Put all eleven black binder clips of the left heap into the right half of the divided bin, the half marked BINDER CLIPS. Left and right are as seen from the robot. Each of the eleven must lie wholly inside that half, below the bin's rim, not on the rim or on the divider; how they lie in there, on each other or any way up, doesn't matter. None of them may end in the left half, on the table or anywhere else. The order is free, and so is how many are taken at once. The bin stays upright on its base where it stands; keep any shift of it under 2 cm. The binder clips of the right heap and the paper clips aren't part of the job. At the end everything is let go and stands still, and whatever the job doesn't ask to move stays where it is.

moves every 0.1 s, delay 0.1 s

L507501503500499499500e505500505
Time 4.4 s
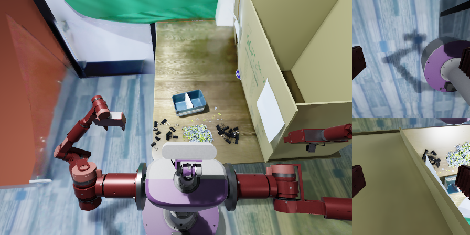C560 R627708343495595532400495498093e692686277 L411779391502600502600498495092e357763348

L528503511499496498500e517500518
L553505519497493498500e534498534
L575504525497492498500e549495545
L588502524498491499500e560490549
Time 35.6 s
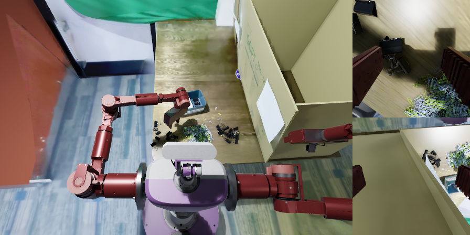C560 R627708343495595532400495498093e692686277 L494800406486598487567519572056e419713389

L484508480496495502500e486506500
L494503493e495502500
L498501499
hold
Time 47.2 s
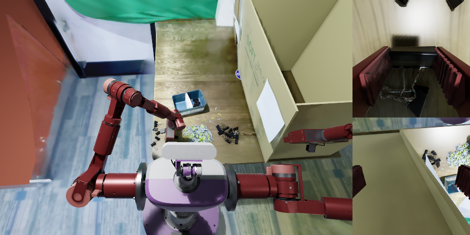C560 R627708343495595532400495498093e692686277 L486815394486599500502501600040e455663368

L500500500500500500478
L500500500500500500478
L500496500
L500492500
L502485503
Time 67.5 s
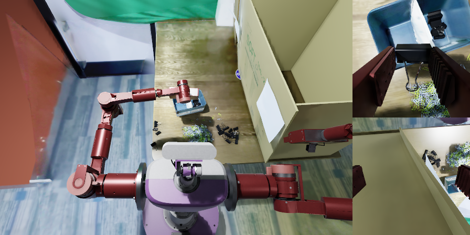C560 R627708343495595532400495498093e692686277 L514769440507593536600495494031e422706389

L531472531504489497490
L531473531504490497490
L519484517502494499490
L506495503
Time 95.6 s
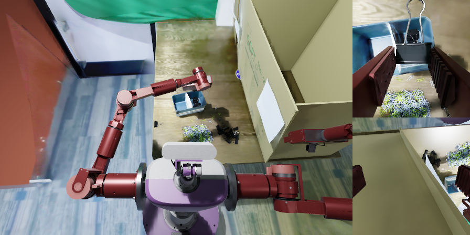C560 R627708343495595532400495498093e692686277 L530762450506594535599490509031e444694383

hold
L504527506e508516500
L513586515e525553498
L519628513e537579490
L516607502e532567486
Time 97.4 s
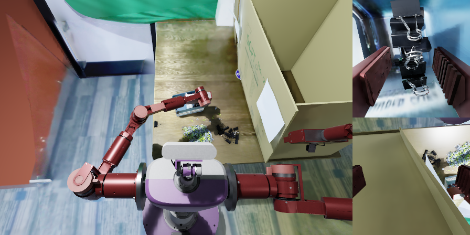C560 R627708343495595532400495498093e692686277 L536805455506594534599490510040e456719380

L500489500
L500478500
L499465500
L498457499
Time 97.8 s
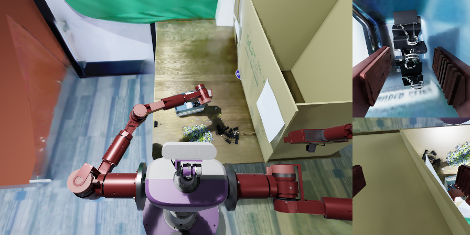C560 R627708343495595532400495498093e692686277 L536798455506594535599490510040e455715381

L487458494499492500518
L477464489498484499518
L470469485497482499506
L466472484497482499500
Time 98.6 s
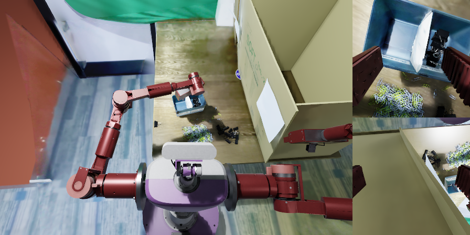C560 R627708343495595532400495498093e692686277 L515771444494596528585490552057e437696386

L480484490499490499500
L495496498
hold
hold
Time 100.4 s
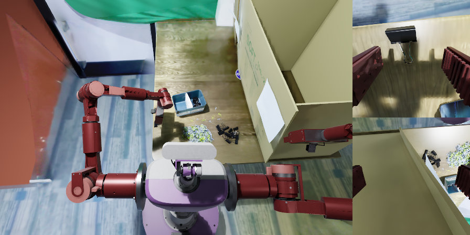C560 R627708343495595532400495498093e692686277 L470803420486599502504499600057e413678384

L493504496499495500500e497498499
hold
hold
hold
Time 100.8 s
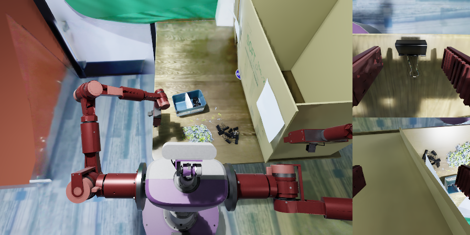C560 R627708343495595532400495498093e692686277 L466805418486599499497500600057e412677384

hold
L499506500
L499512500
L499509499e513492498
L500509499e518489497
L499511501
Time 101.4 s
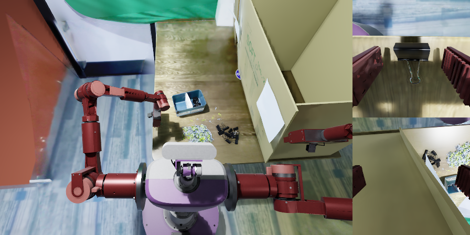C560 R627708343495595532400495498093e692686277 L466808418486599499496500600057e415677384

L499508500
L500505500e515492497
L500506500e519489495
L500505501
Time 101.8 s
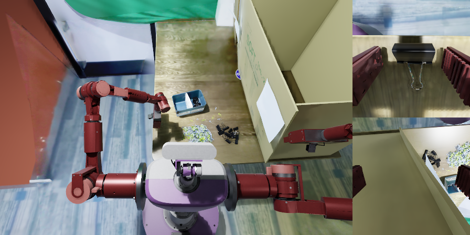C560 R627708343495595532400495498093e692686277 L466812418486599499497501600057e420675384

L500505501
L500505500e514494497
L500505500e518492495
L501501501501500500460
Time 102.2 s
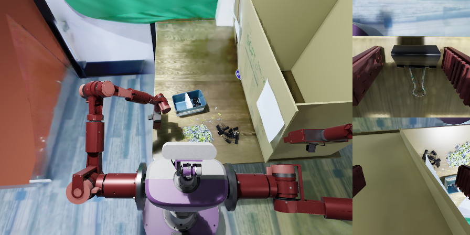C560 R627708343495595532400495498093e692686277 L466814417486599498497501600057e424674383

L500500500500500500460
L500500501500500500478
L500500501500500500478
L500500500500500500478
L500496500
L500492500
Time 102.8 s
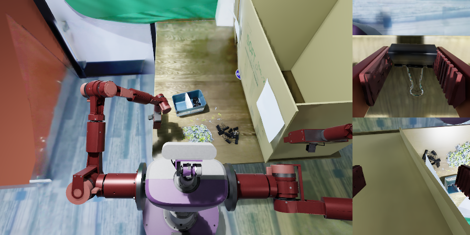C560 R627708343495595532400495498093e692686277 L466814418486599499497501600040e427672382

L503485502
L505479504e511483490
L515476509502507502490e522482488
L524474515505514503490
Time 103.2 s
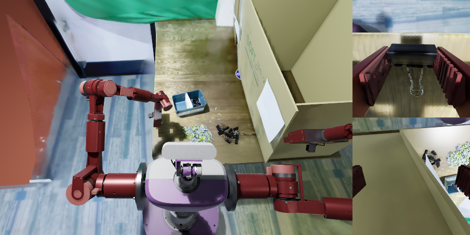C560 R627708343495595532400495498093e692686277 L468808418485599499499501600040e429668380

L526476516505516504490
L523478515505516504490
L523479514505516504490
L523479514505516504490
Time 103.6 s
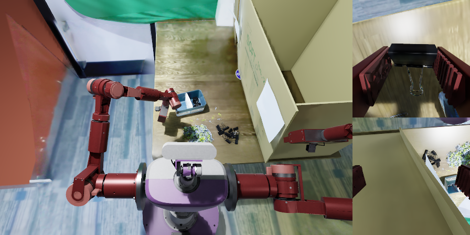C560 R627708343495595532400495498093e692686277 L478798425481598510522494597040e437665376

L524479514504517504490
L524479514504516504490e505503500
L524479515505516504490e503504501
L524480514505516504490
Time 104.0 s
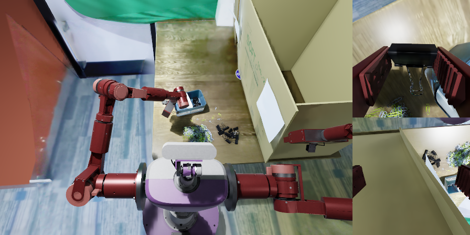C560 R627708343495595532400495498093e692686277 L488789431479595522546490588040e442664374

L524481514505516504490
L525481515505516504490
L525482515504516504490e503507503
L526482515504516504490e501510505
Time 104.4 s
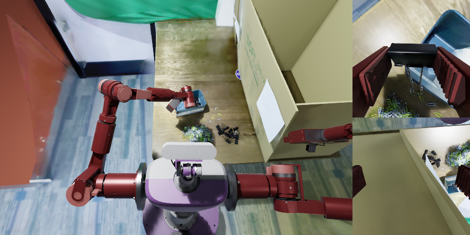C560 R627708343495595532400495498093e692686277 L498781437480592533566488574040e446664372

L525483515505516504490
L526482515505516504490
L526482515504516504490e504507502
L526482514504516503490e501509504
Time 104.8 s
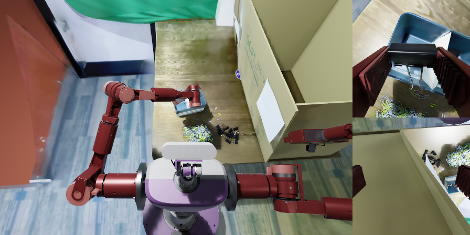C560 R627708343495595532400495498093e692686277 L509773444484589544583488554040e448667373

L525483514505516503490
L525483515505516504490
L526482515505516504490e504509503
L526482515504516504490e501511505
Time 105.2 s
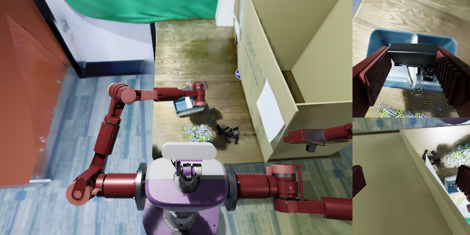C560 R627708343495595532400495498093e692686277 L520765450491584553594490531040e449669373

L514491508502509502490
L503498502
hold
hold
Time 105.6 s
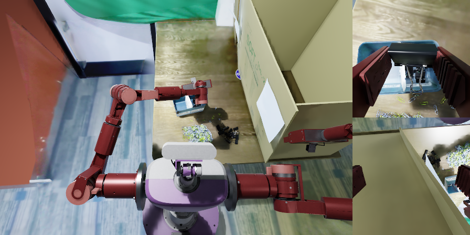C560 R627708343495595532400495498093e692686277 L525761453495583556598492520040e450673375

hold
L503508503e503509503
L511530510e508533510
L519556515e514560515
L521576513e517577513
L518582506e516580506
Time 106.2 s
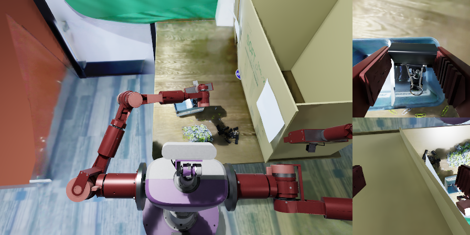C560 R627708343495595532400495498093e692686277 L530777458495582557597491521040e454688378

L512573499e513569500
L507549496e508544497
L503520498e503518498
L501504500
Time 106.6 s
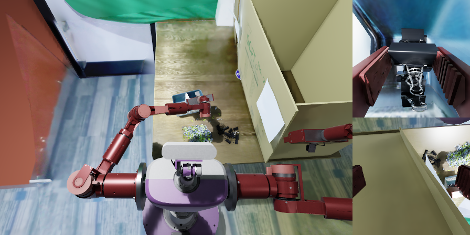C560 R627708343495595532400495498093e692686277 L534802458495583556598492520040e459712379

hold
hold
hold
L500500500500500500514
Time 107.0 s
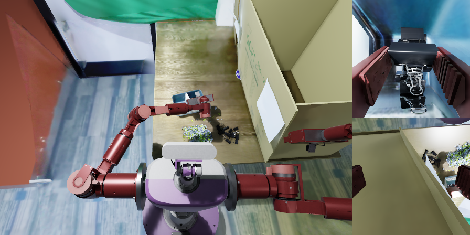C560 R627708343495595532400495498093e692686277 L535802459495583556598492521040e459713379

L500500500500500500507
hold
hold
hold
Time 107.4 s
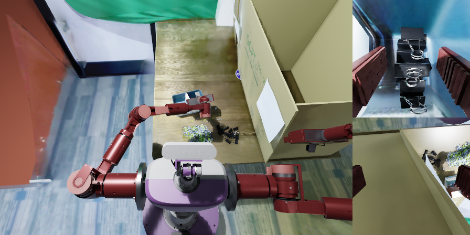C560 R627708343495595532400495498093e692686277 L535802459495583556598492521047e459713379

hold
hold
L500489500
L500478500
L500467500
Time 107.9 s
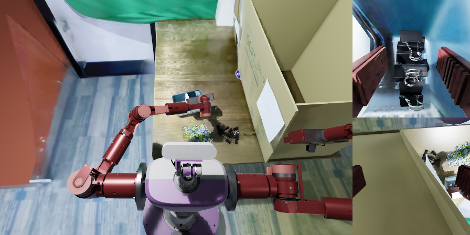C560 R627708343495595532400495498093e692686277 L535799459495583556597491521047e459711379

L500463498
L500464490
L501466482
L502469478e489483503
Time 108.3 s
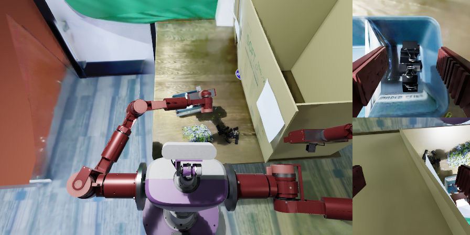C560 R627708343495595532400495498093e692686277 L535784456495583556597492521047e456703380

L502470476e490485502
L501484485
L500495496
hold
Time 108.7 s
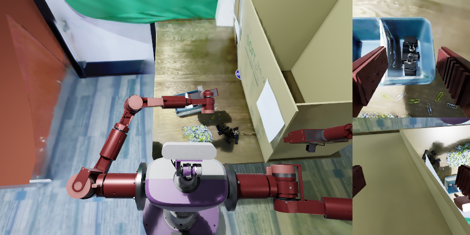C560 R627708343495595532400495498093e692686277 L536775449495583556598491520047e453697381

hold
hold
hold
hold
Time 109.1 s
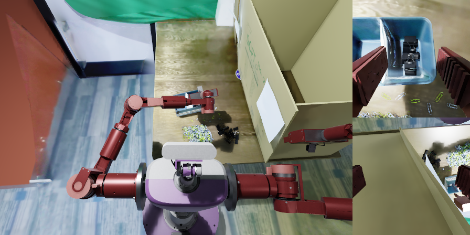C560 R627708343495595532400495498093e692686277 L536775449495583556598491520047e453697381

hold
hold
hold
hold
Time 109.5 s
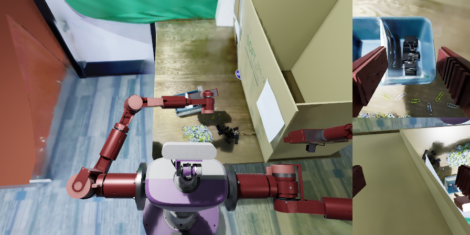C560 R627708343495595532400495498093e692686277 L536775449495583556598491520047e453697381

hold
hold
hold
hold
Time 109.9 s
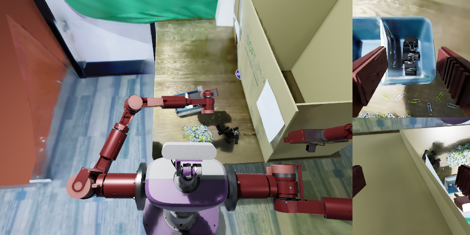C560 R627708343495595532400495498093e692686277 L536775449495583556598491520047e453697381

done
